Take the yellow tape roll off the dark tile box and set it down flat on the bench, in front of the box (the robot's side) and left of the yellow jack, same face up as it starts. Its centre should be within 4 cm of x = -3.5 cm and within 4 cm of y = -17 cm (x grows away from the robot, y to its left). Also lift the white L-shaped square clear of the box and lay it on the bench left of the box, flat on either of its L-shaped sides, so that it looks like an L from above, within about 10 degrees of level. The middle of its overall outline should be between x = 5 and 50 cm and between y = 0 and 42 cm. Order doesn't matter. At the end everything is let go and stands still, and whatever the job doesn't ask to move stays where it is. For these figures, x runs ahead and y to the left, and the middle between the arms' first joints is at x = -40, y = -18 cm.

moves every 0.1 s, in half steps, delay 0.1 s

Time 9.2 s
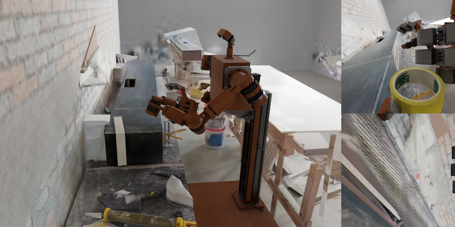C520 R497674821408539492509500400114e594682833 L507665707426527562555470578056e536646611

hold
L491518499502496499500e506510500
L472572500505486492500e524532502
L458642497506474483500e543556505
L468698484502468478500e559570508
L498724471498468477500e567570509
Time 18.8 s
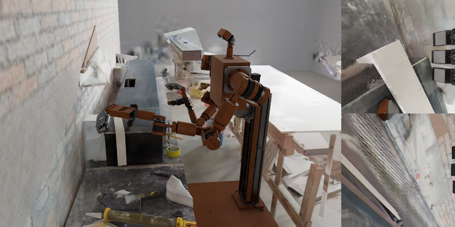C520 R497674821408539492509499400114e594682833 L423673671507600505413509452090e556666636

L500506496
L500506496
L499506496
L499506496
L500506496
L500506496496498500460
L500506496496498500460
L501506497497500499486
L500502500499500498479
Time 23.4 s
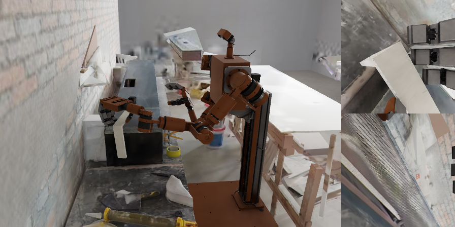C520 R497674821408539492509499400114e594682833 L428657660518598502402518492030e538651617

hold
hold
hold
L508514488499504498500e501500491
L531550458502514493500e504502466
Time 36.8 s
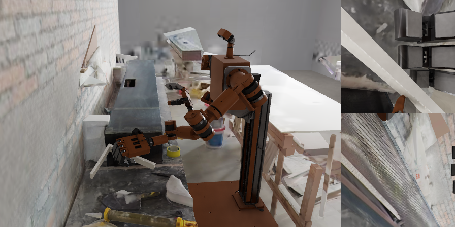C520 R497674821408539492509499400114e594682833 L434705632490591539460532414000e543644589

L545612511433542487500e518524502
L538586505447532490500e514518503
L522550502470520494500e509510501
L509518501489508498500e504504499
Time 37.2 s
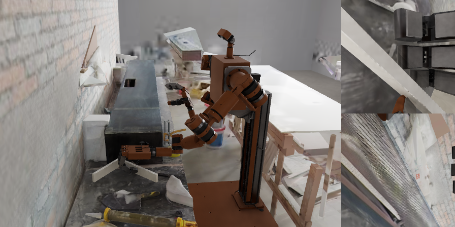C520 R497674821408539492509499400114e594682833 L441723634502600504440504420000e546648589

hold
hold
hold
hold
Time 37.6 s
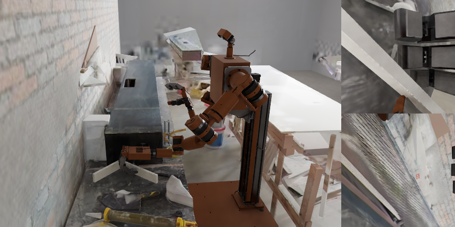C520 R497674821408539492509499400114e594682833 L442723634502600502440503420000e547649590

L499516498e501506508
L499544498499502498500e504518522
L502548499501504497500e505520524
L503526501e502510512
L503508501
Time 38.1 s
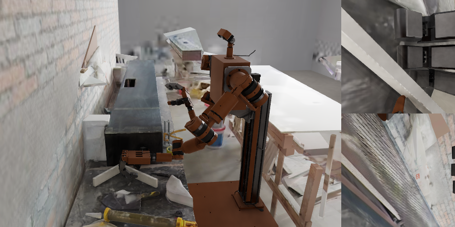C520 R497674821408539492509499400114e594682833 L442730633503600503439504421000e547651593

hold
hold
hold
L500500500498500501540
L500500500498500501540
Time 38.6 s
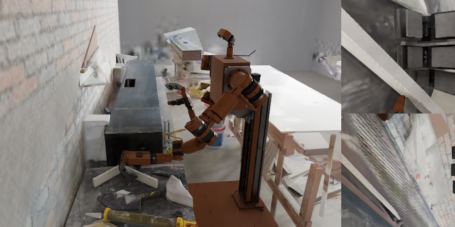C520 R497674821408539492509499400114e594682833 L441730634503600503439504421026e547651593

L500500500500500500520
hold
hold
hold
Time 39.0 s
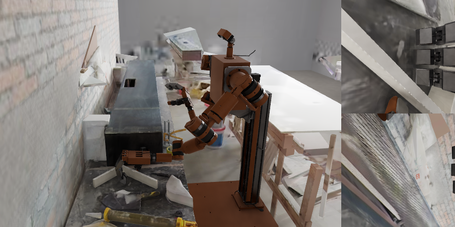C520 R497674821408539492509499400114e594682833 L441730634503600503439504421045e547651593

hold
L500488500
L500476500
L500470500
L499474498
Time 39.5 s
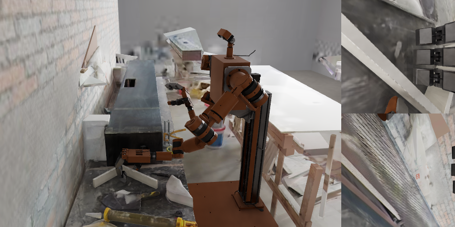C520 R497674821408539492509499400114e594682833 L441726634503600503439504421046e547649591

L499476498
L499474498
L500472500
L500470500
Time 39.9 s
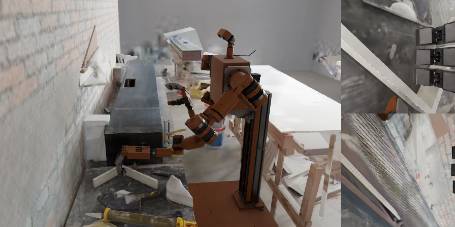C520 R497674821408539492509499400114e594682833 L441720634503600503439504421045e546646587

L499470498
L497470499
L497472499
L500480500
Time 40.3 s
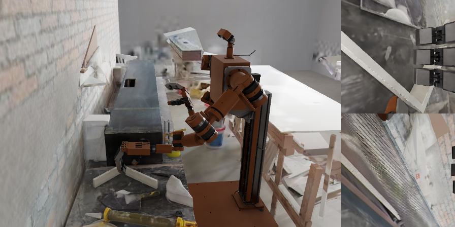C520 R497674821408539492509499400114e594682833 L441714634503600503439504421045e546643584

L500492500
hold
hold
hold
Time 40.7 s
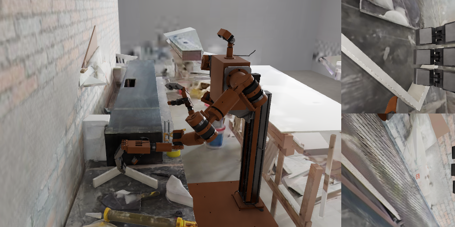C520 R497674821408539492509499400114e594682833 L441713634503600503439504421045e546642584

hold
hold
hold
hold
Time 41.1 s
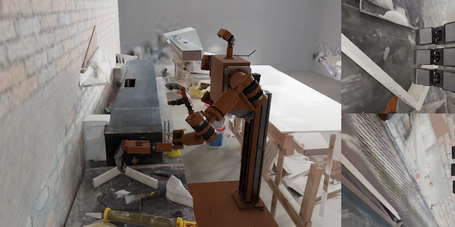C520 R497674821408539492509499400114e594682833 L441713634503600503439504421045e546642584

hold
hold
hold
hold
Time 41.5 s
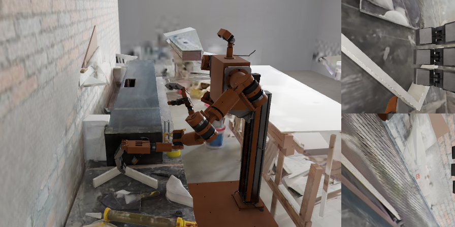C520 R497674821408539492509499400114e594682833 L441713634503600503439504421045e546642584

hold
hold
hold
hold
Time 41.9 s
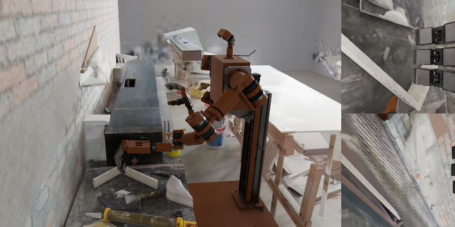C520 R497674821408539492509499400114e594682833 L441713634503600503439504421045e546642584

done
